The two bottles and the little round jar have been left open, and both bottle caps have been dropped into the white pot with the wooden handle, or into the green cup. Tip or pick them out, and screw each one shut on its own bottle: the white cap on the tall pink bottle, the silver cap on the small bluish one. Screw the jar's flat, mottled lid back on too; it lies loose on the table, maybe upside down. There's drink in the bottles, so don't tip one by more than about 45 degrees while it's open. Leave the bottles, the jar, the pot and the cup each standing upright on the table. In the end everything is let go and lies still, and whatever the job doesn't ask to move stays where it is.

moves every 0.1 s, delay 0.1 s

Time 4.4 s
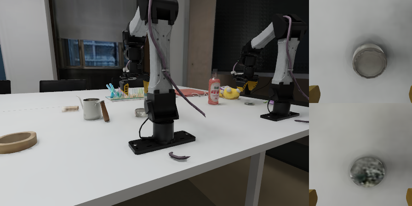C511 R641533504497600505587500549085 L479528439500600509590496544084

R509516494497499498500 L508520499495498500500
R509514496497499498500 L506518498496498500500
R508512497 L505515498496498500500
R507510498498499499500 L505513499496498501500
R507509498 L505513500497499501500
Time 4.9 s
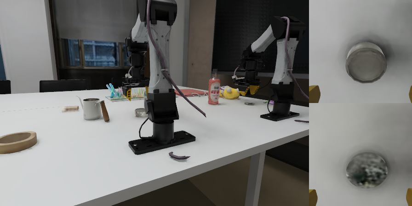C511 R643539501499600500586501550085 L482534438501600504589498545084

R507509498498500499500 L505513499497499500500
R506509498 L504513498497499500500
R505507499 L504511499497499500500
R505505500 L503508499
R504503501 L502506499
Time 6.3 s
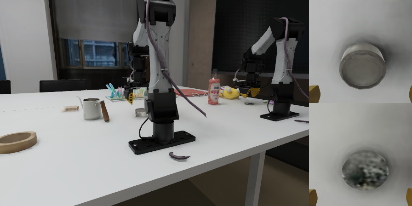C511 R645542500499600498586501551085 L483538438501600500589499545084

hold
hold
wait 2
R502509500 L500510499
R504516499 L500517499
R504519497 L500520496
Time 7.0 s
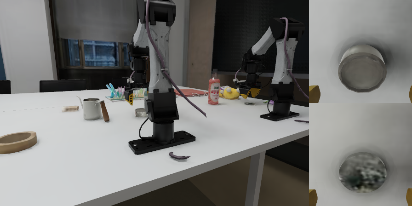C511 R646545501500600500586501550085 L483541438500600501589499545084

R503516496 L500517496
R502512498 L500513498
R501510498 L499510499
R500509499 L499509499
R500508499 L499508499
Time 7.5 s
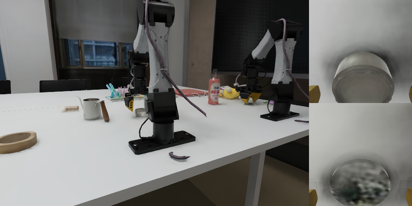C511 R647550500500600499586501550085 L483546438500600500589500545084

R500508499 L499509498
R500509499 L499509499
R500506499 L499506499
R500503499 L499503499
R500502499
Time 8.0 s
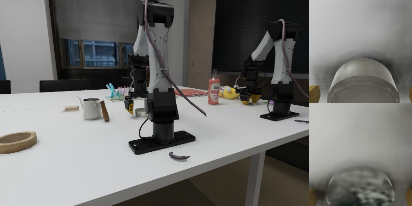C511 R647553500500600499586501551084 L483549437500600500589500545084

R500502499
R500502499
R500502499
R500502499
R500502499
R500502499
R500502499
R500502499
R500502499
R500502499
R500502499
R500502499
R500502499
R500502499499499500490 L500500500500499500490
R500502499499499500490 L501500500500499500490
R500502499499500500481 L500500500500499500481
R499502499499500500481 L500500500500500500481
R499502498499500500481 L500500500500500500481
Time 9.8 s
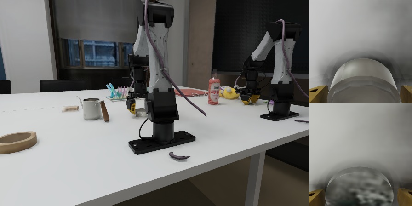C511 R647553500500600499586501551060 L483549437500600500589500545059

R499502498498500500481 L500500500500500500481
R499502498498500500481 L500500500500499500490
R499502498499500500490 L500500500500499500490
R499502498499500500490 L500500500500499500490
R499496498498500500490 L500494500
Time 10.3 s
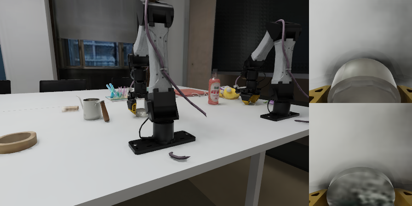C511 R647553500500600499586501551059 L483549437500600500589500545059

R499490498 L500488500
R497475504500500500490 L502476503502501500490
R495460512502499500490 L504465509505502500490
R491452527508498500490 L507462520512505501490
R486450536511497500490 L511464527517508500490
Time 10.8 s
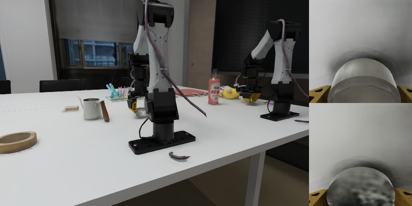C511 R647548499500600493586504551059 L484547435501600496589500545059

R482452536511496500490 L516468527518510499490
R485463526509498500490 L513475523515508499490
R484465523508498501490 L516476520514509498490
R481463521506498501490 L518476520515510498490
R477457527508497501490 L522475521516512497490
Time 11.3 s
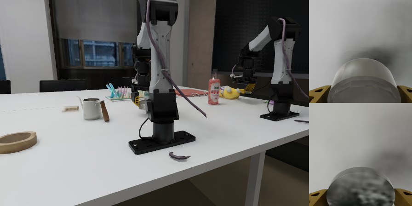C511 R643534509500600502583499555059 L488540442501599511593495537059

R481467522507498501490 L519479515513510497490
R480468517506498501490 L520480512512510497490
R478464515505498501490 L521479512513511497490
R474457519507497502490 L524476514515513497490
R479465516506498502490 L520478511512510497490
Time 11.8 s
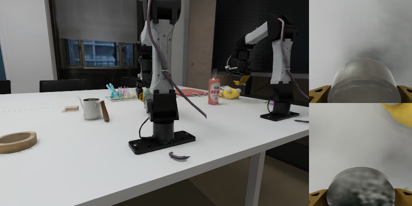C511 R636522516499600508580496560059 L494535448504597525596489524059

R479466512506498502490 L521478509512511497490
R476464509505498502490 L523477510513512497490
R472457510507497502490 L526474511515513496490
R477464509507498502490 L522477509512511496490
R472471507506497503490 L523476508513511496490
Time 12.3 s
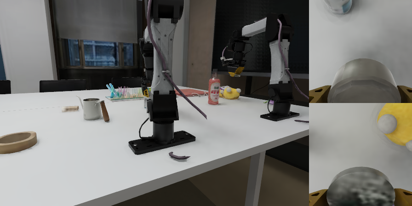C511 R628509520497599514577493563059 L500530452510592537598485510059

R465475505504496503490 L526474508514513497490
R459475505504495503490 L529471508515514497490
R456479504505495503490 L529470507516514497490
R454485502504495503490 L528471505515514497490
R452489500503494503490 L528471504515515496490
